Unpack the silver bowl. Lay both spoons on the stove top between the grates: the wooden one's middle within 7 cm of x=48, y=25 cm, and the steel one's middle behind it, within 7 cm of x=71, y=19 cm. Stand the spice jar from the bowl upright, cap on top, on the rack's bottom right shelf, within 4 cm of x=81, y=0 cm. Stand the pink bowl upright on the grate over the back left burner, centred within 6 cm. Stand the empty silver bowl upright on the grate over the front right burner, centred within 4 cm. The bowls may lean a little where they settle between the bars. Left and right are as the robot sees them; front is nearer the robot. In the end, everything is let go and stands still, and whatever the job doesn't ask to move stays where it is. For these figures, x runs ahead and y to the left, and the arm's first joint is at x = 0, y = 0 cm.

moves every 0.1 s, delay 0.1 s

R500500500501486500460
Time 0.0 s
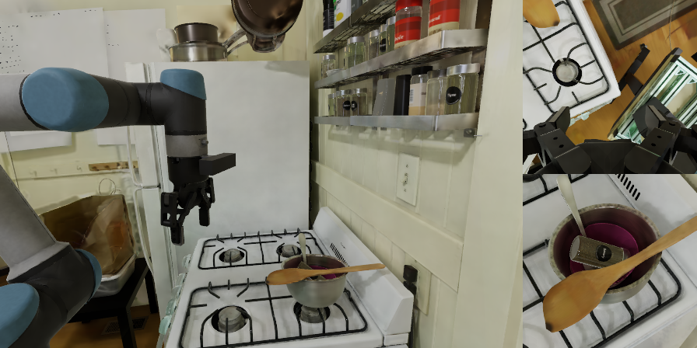C512 R464557375496600500467498406085

R500500500501471500460
R500500500502460500460
R500500500501460500460
R500500500501475500474
R499500500500489500486
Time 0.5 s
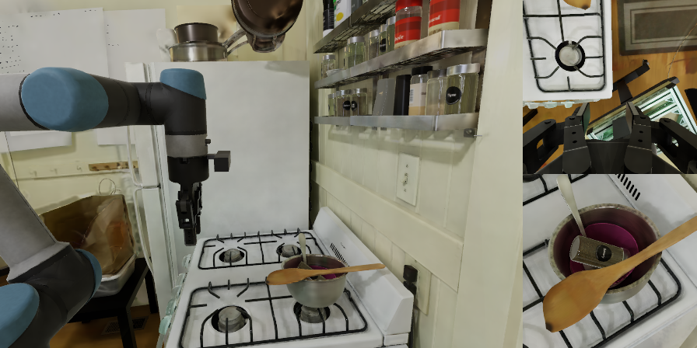C512 R464557375496600500517500401029

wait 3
R503501500
R514500500498500501500
R530499500495500501500
R547499502492500500500
R561503505489500500500
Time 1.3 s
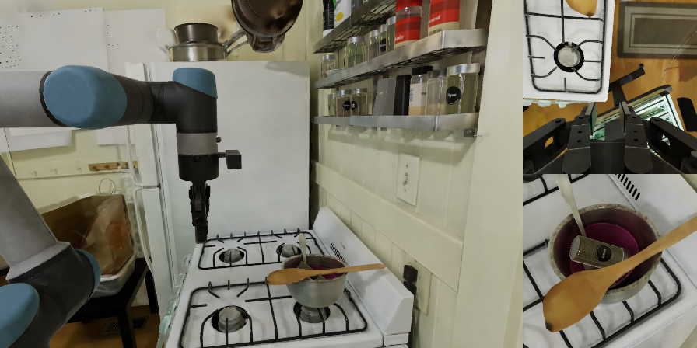C512 R473557375496600495517495401028

R573509510488500499500
R581517517487500498500
R585525524487500497500
R585533531486500497500
R581539536487499496500
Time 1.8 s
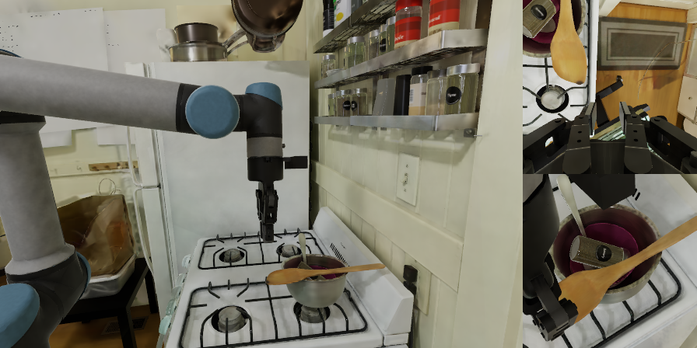C512 R509564383499597475516475404028

R573544539488499495500
R562545539489499495500
R549543536491499495500
R536535530493499496500
R521524519496500497500
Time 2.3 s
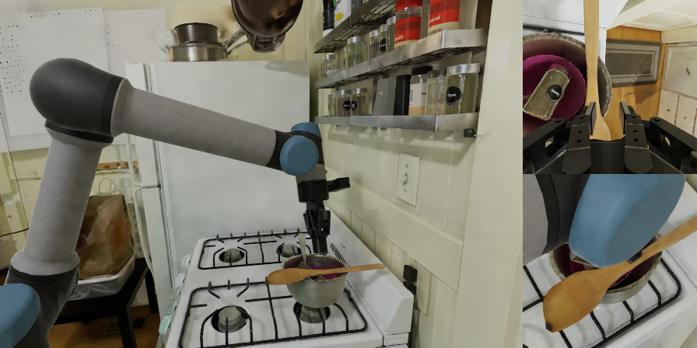C512 R536583400507591460515459410028

R509511509
R502504502
hold
R500502500
R500502500
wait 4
R499510496501499501500
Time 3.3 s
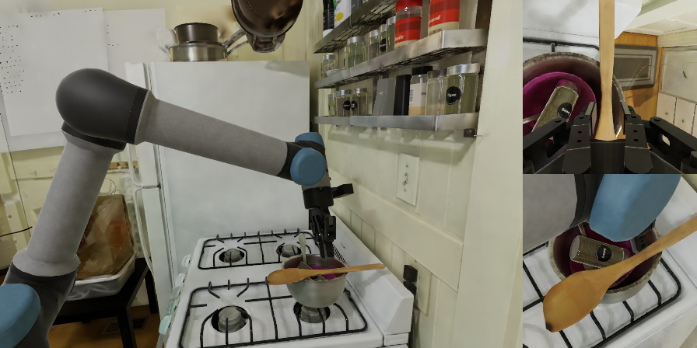C512 R538586402508591458514458411028

R496527489504499501500
R494534486505500501500
R495523490503500501500
R498506497
hold
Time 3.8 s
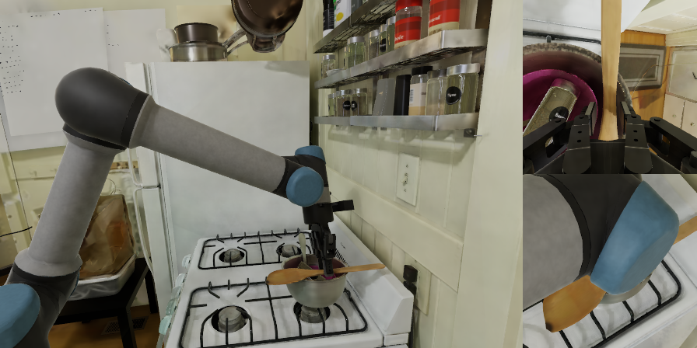C512 R537595398507592462515461409028

hold
hold
R499499499500501500472
R499499499500501500472
R499498499500500500473
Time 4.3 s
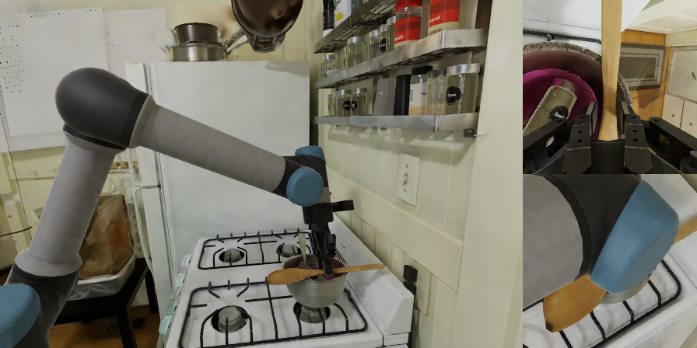C512 R537595398507592462515461409018

R500497500500500500482
R495484506501501500482
R489470512503502500482
R479464520505503500490
R473467524506503500490
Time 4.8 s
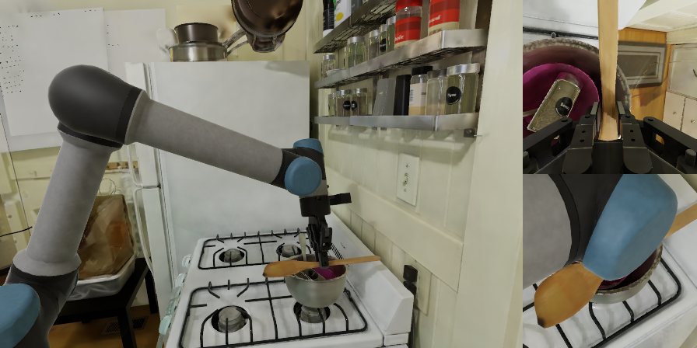C512 R533587401506593464514464408018

R480480517504502500490
R491490508
R499498501
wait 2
R488499513502501499490
R459500544505503499490
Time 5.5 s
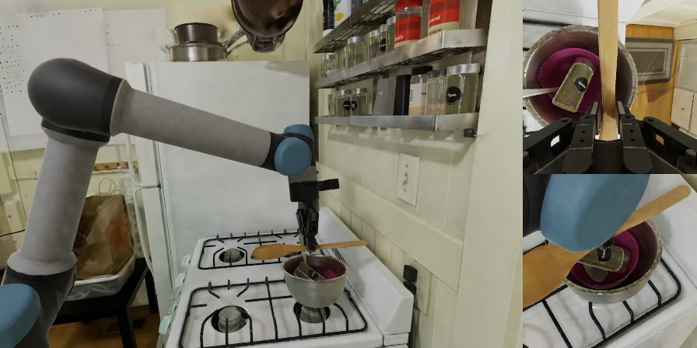C512 R528582407505595468512467406018

R420500578509505500490
R391500594512506501490
R388500583511506502490
R416501554508505502490
R459501524503503502490
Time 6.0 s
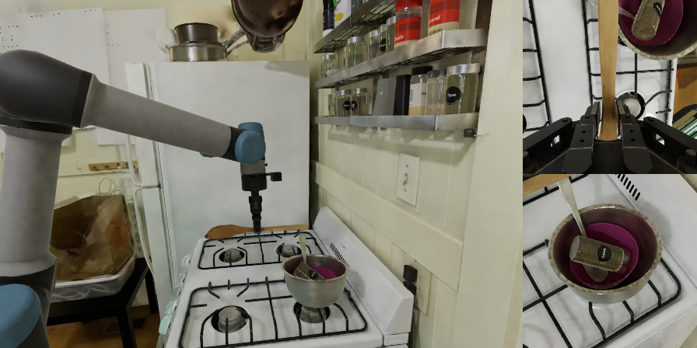C512 R487582441502598482504482402018

R489501505
hold
hold
hold
R499510502
R498535508
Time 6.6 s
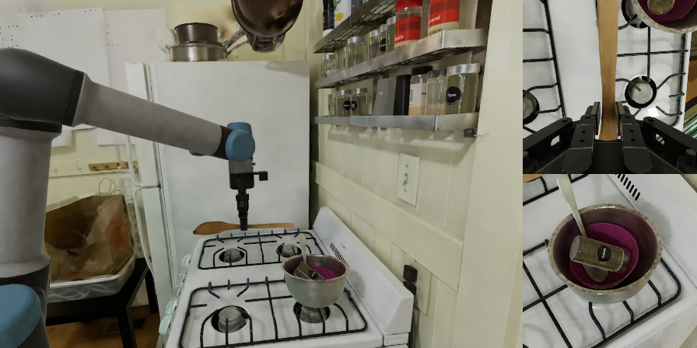C512 R484583442501598483503483402018

R494567515501500500490
R487591518502501500490
R480596515
R478584509
R482557504501500501490
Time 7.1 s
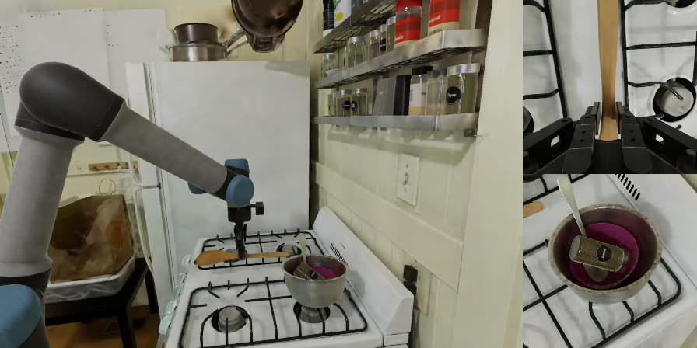C512 R479618448501599485502485401018

R490527501
R496508500
R499502500
R499502500
hold
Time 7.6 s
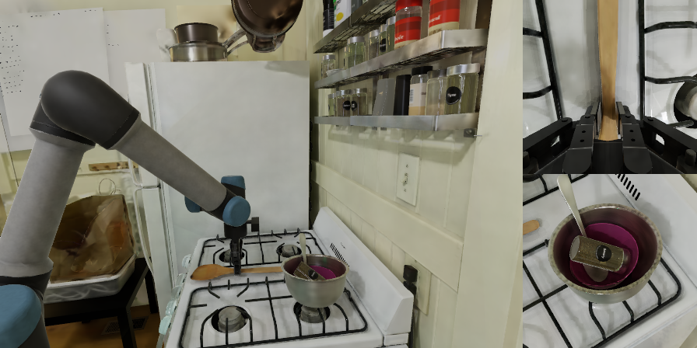C512 R476624449500599486502486401018

hold
hold
R500500500500500500533
R500499500500500500533
R502485501500501501533
R504471501500502501523
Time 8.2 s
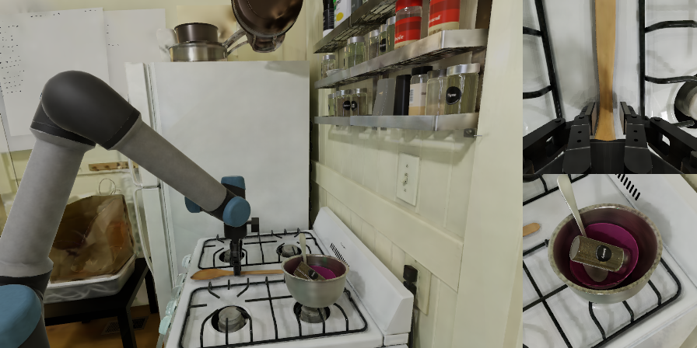C512 R476624448500599485502485401039

R515457495502506504512
R525454488504510507500
R535454481506514510500
R537456479506515511500
R538457478506515511500
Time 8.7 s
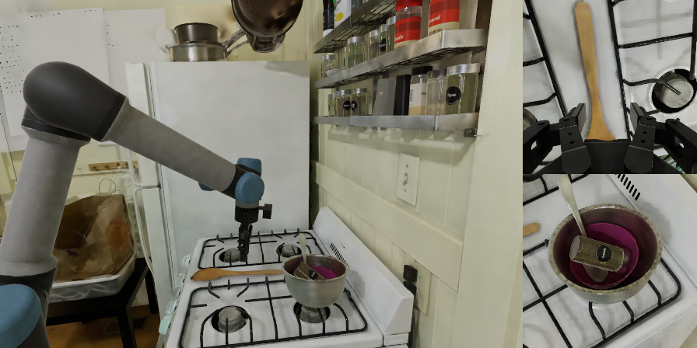C512 R486606443485599491489490401051

R538457478506515511500
R539457478506515511500
R539457477506515511500
R535462479506513510500
R530467481505512509500
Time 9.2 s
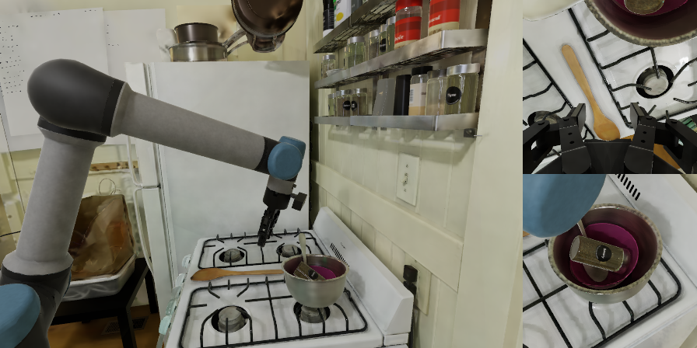C512 R502588433467594506468494406051

R518481489503507505500
R509491495501503502500
R502499500
R502499500
R502499500
R502499499
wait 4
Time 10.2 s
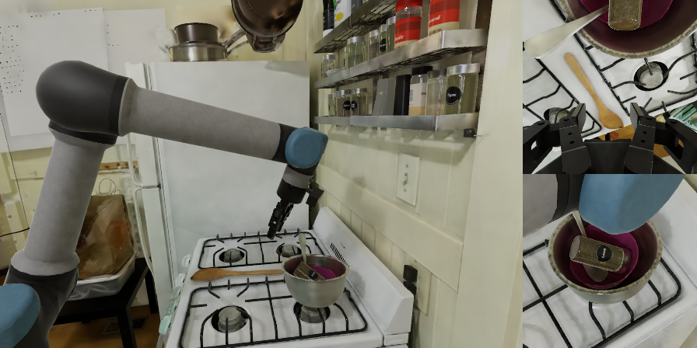C512 R506583431463592510462495407051

R521507490500501501500
R565526464500504504500
R602546436501506506500
R592547434502506506500
R547527461501503503500
R511508489
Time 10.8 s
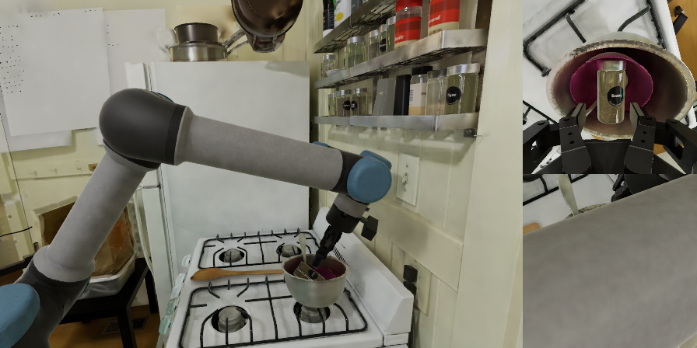C512 R538598410458590514457494410051

R499500500
hold
hold
R494513503
R482537506498500502500
R477546508497499502500
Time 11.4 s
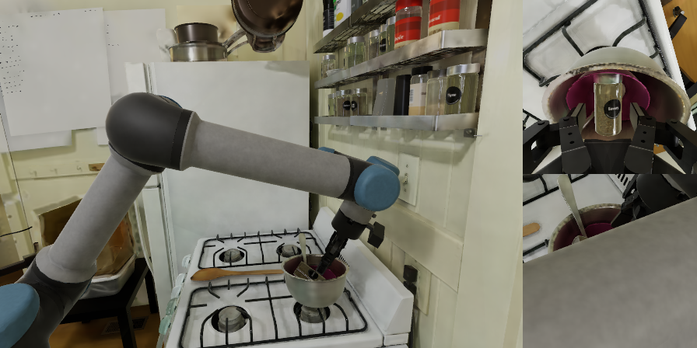C512 R536602411458590513457493410051

R483530505
R494510502
R498501500
hold
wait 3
R500500500500500500460
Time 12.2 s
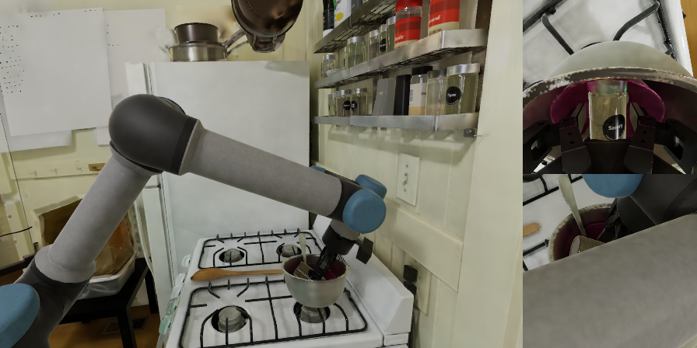C512 R532610412457589511458491410051

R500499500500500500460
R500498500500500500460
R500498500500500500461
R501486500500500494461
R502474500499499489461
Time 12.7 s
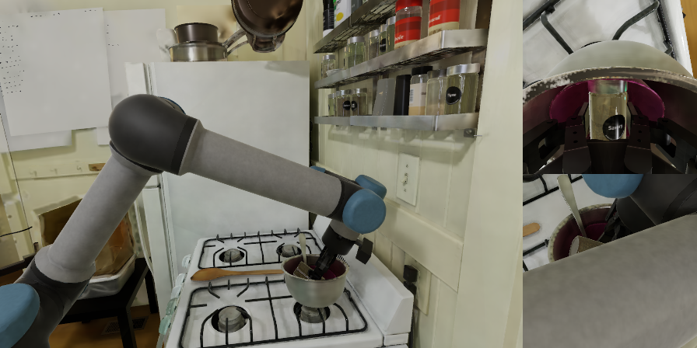C512 R531609412457590511458491410039

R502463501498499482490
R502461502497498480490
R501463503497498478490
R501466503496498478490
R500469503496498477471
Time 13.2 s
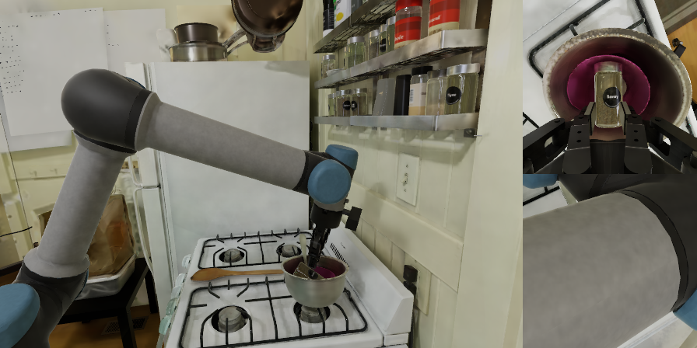C512 R532594413486599506459500409019

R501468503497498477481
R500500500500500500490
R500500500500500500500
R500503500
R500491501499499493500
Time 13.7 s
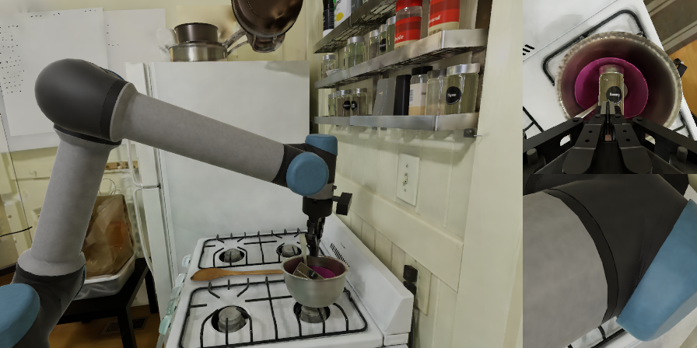C512 R532588413501600503460503408001

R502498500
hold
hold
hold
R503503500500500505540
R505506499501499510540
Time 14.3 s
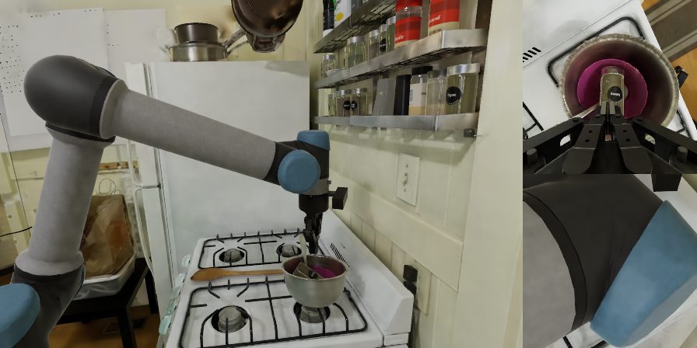C512 R532588413500600503460503408002

R505507499501499509540
R504507498501499508537
R504507499500499508525
R505507499500499510514
R505507499500499509500
